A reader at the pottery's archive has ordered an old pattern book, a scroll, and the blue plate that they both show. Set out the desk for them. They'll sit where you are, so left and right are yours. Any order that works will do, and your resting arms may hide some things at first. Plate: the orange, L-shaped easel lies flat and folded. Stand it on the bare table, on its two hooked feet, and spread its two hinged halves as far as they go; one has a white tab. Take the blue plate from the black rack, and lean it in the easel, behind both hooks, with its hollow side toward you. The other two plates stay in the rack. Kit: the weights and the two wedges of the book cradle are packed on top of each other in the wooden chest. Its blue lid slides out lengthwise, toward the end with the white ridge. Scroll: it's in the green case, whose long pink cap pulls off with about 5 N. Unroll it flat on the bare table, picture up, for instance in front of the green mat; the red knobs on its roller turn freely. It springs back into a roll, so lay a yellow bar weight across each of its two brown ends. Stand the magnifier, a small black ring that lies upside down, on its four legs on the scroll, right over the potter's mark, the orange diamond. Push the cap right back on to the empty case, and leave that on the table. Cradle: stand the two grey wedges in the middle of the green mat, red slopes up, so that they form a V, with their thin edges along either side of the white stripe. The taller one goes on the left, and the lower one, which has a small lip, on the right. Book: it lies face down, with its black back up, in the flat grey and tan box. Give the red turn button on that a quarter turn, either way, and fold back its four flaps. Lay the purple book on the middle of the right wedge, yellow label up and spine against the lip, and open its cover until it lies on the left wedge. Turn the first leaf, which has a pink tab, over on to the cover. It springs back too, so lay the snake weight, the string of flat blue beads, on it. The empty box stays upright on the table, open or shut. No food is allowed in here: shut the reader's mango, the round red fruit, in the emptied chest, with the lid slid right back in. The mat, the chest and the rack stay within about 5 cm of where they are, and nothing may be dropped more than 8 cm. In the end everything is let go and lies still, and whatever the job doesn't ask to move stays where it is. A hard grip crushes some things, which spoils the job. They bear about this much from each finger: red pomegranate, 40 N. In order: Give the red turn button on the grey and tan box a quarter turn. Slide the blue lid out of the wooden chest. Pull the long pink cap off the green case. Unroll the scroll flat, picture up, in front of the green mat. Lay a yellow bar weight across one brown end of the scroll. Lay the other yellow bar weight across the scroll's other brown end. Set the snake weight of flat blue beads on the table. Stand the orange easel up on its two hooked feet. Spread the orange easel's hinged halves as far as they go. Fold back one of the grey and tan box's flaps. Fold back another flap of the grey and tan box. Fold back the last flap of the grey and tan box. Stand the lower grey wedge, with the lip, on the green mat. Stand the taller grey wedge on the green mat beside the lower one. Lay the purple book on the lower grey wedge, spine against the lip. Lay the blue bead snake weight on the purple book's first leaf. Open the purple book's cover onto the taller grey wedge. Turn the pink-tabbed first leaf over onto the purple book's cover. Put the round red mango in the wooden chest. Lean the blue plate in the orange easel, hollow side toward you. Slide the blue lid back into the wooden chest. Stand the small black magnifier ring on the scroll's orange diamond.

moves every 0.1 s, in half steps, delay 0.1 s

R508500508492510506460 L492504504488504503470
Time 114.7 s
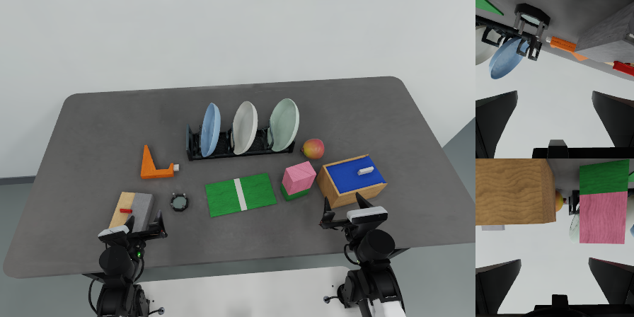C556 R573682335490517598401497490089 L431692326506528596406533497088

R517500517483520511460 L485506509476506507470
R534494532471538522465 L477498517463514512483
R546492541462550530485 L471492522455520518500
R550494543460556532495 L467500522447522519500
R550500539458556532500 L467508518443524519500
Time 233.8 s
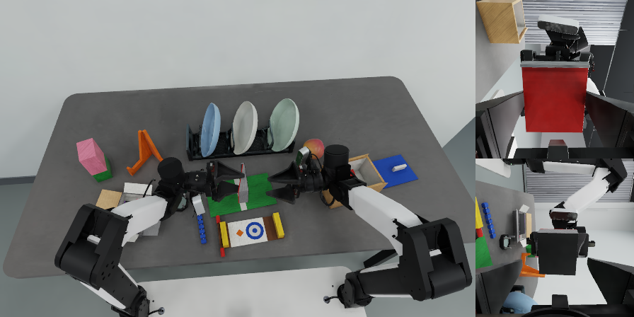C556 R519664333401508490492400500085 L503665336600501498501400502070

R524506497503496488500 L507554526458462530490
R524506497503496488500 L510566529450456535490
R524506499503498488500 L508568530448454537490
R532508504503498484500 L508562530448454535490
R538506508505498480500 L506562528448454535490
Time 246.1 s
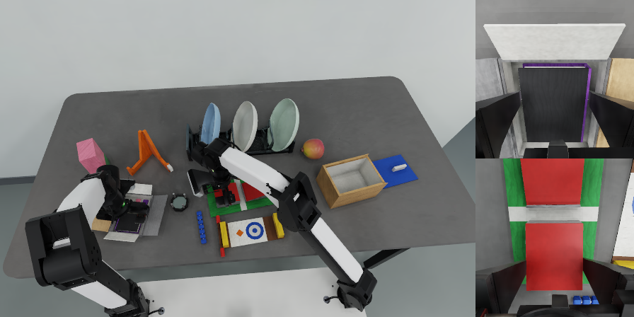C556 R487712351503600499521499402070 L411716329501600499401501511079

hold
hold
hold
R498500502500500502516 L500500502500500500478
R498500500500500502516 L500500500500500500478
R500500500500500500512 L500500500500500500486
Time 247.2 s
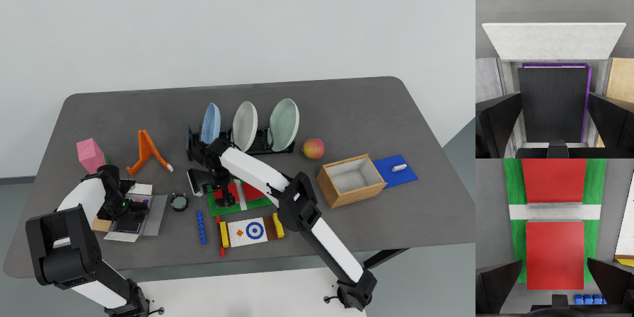C556 R486712351501600499521499402085 L411717329501600499401501511072

hold
R502488500 L500492500
R504474498 L500484500
R506458496496504502500 L500472500
R510450495490510505500 L500462498
R527456489473526519500 L504440498
R541466484460538528500 L506420496
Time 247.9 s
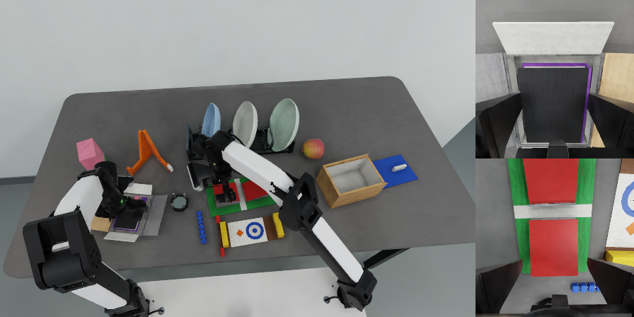C556 R488704351498600495517495402085 L411711330500600499401501511072

R541464486454544536500 L540424504520524495490
R533462486456546540500 L572436510541546488490
R531462482454546540500 L597446519553562483490
R531462484454544540500 L603448528557566483490
R531460486454544542500 L605448530559568483490
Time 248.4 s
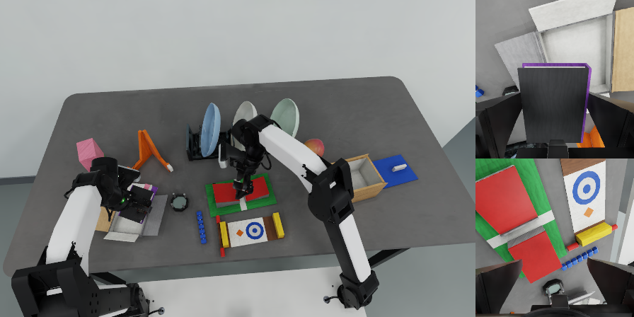C556 R500695347466588467488461409085 L424695332509597524408500538072

R529458486456546542500 L605446530561568481490
R525452485456546542500 L607444530563568481490
R523450485456544540500 L607440530565568482490
R519450481456544540500 L609440526565570482490
R517448481456544540500 L611440522565570482490
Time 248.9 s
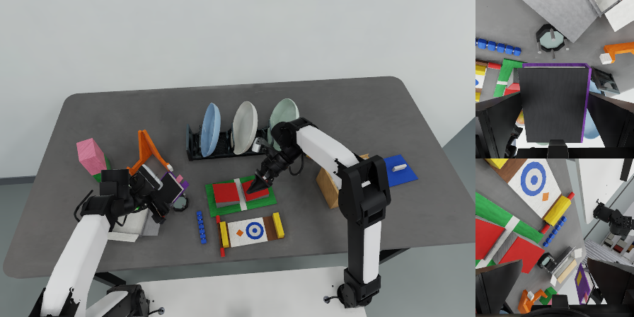C556 R509686342429558459475425438085 L447684338542574552438482577072

R513446481458542540500 L599448513565562488490
R511446483460540536500 L586456509567554490490
R507454486468534530500 L580462504567550492490
R505458490473528527500 L580464500566548494490
R502466496479522521500 L578464496568548494490
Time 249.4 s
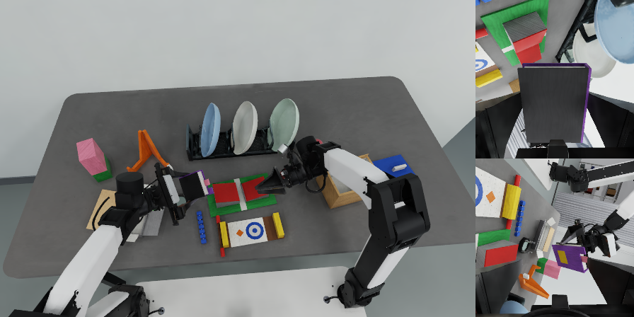C556 R512676336407525473482405474085 L468677341572544554472447580072

R502472498483518517500 L578464494569548492490
R502474500487516515500 L576464494569548492490
R504474500489514515500 L577464492568548494490
R504472500489514515500 L575466488568548494490
R504470496487516513500 L575468488566548494490
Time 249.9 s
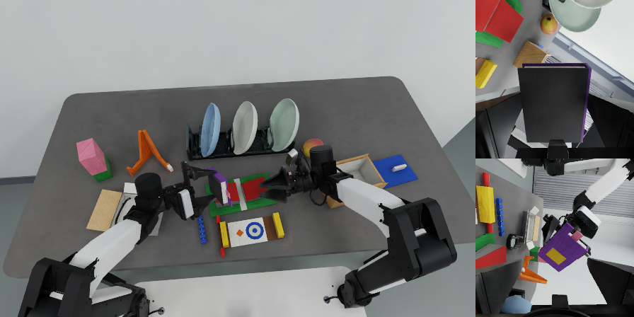C556 R513672334402512484490401489085 L485674341589520540493417555072

R504468496487518515500 L567466490562542493490
R504468498487520515500 L559470489556538493490
R502474502493512512500 L547476489546532495490
R500482502500506506500 L539482490538526494490
R500490502 L529486492528520496490
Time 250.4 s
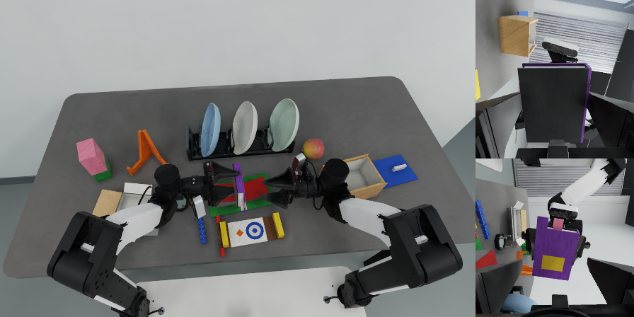C556 R515667332400500495500400502085 L501669339599503512501401513072

R500496502 L522490493522514497490
R500496502 L512492497512508499490
R500496502 L504496498506504500490
hold
hold
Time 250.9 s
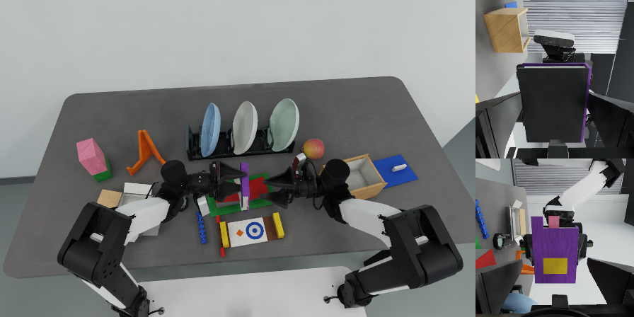C556 R515667333400500496500400502085 L505667339600501504501400501072

hold
hold
hold
R482502499500498500500
R464502500500496500500
R460502500
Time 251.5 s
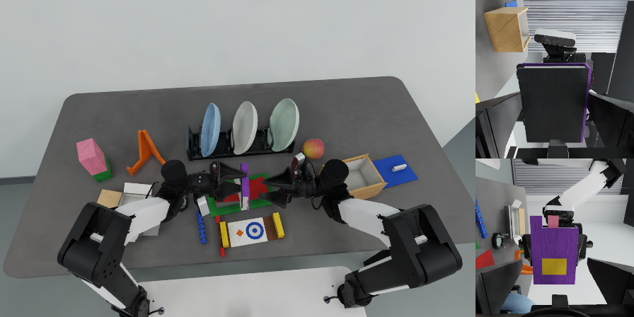C556 R513667332400500495500400501085 L505667339600501504501400500072

R464500502
R466500502
R466500502
R480500503
R494500504
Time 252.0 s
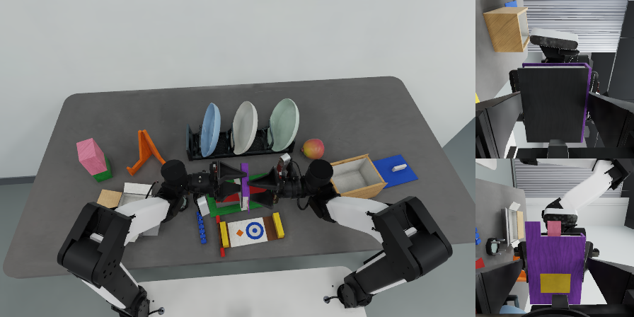C556 R504667332400500494500400501085 L505667339600501504501400500072

hold
hold
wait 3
R500500500500500500471
R500500500500500500471
R500500500498500500484
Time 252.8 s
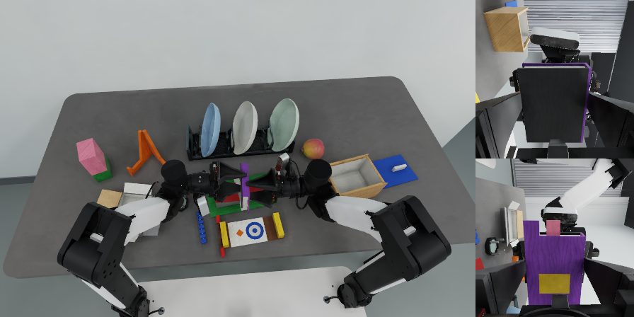C556 R503667332400499494500400501073 L505667339600501504501400501072

R500502500498500500485
R500502500498500500485
R500502500500500500485
hold
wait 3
L500498500500500498515
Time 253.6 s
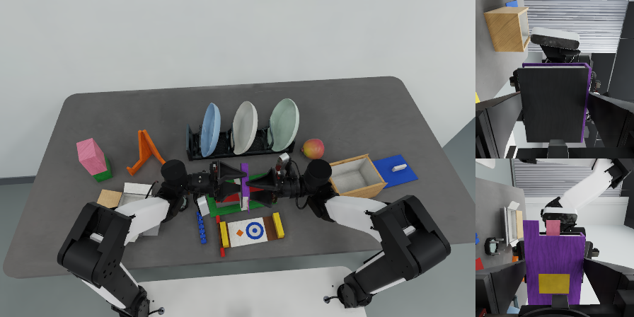C556 R503667332400499494501400501072 L505667339600501504501400501072

L500498500500500498515
L500500500500500500511
L500506500
L500506500
R500496498 L500504500
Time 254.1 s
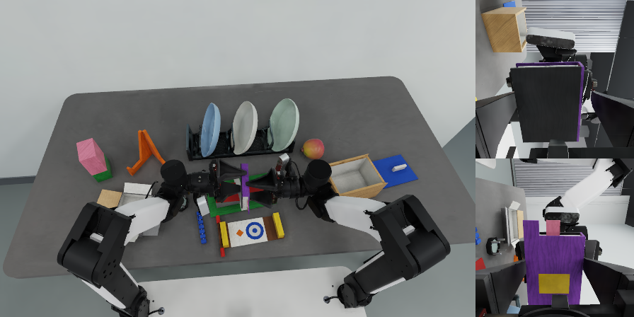C556 R503667332400500495500400502072 L505667339600500504500400500085

R500496498
hold
hold
R502498500 L486502499
R506498500 L474502501
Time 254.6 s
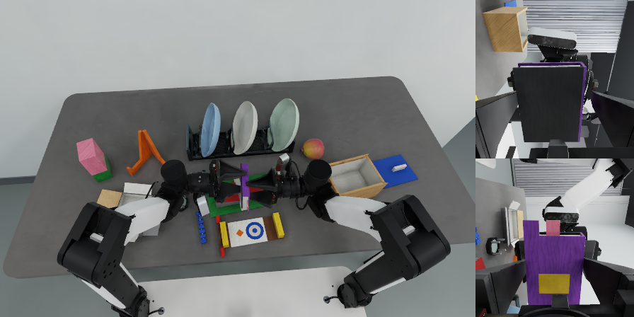C556 R503667332400500495500400502072 L505667339600501504501400501085

R512498501 L454504498496498502500
R514498501 L444506495492494502500
R514500499 L444512491464476502500
R514502501 L451518489436458505500
R508508502501498490490 L454522494422446504500
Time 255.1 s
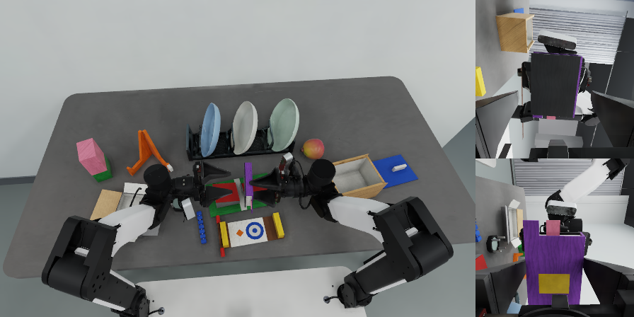C556 R506667333400499495501400501072 L493668337599503513501401514085

R504514506503498480490 L452528499418440506500
R502520508502496472490 L450532499416440505500
R504526508502496470490 L450536495416440505500
R504530508502498466490 L450542491416442505500
R506530508504498462490 L453540489416442505500
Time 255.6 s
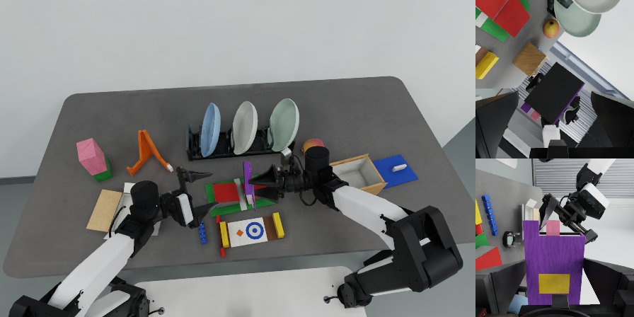C556 R507669335402517494483401498072 L482672335583527549486426566085

R503534510504496454490 L456538490420440504500
R503542512505494448490 L461542488420438504500
R505552514505494436490 L465542488432436502500
R509554519508494426490 L469542488442434503500
R511556521508494422490 L474544491448434503500
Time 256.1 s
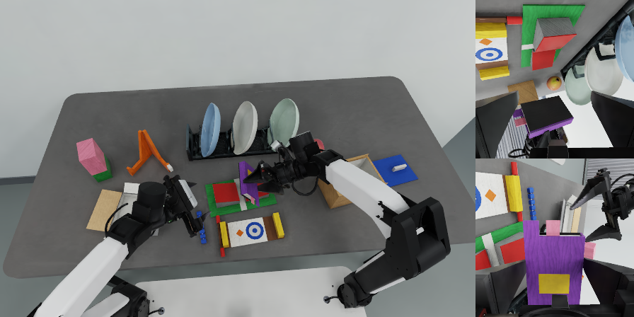C556 R507676340417555494445417491072 L473681332555563555451471582085

R513556519506494420490 L478544493452434503500
R517556519506496420490 L482546491454432501500
R519554521506496418490 L484546491454432501500
R521552523508496418490 L484546491454432501500
R523550521508498418490 L486546491454432503500
